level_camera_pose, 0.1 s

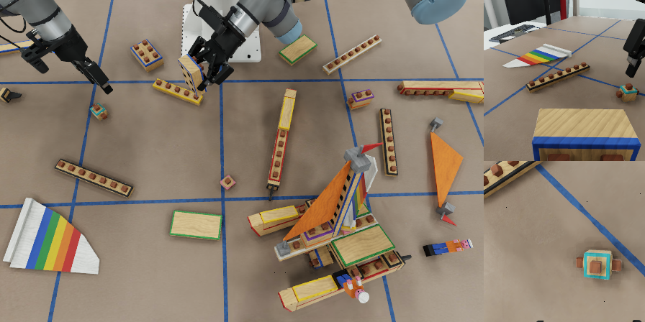R -356 725 544, 28 95 -17, -70 32 64, 82. L -98 685 544, -64 56 -53, -60 7 80, 64. Camera 816, 4 91 41, 100 -5 0
R411681386528595483430532564082 L475671386436556447440507580064

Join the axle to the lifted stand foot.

R406683383527595483406530518081 L475671386436556447440507580025
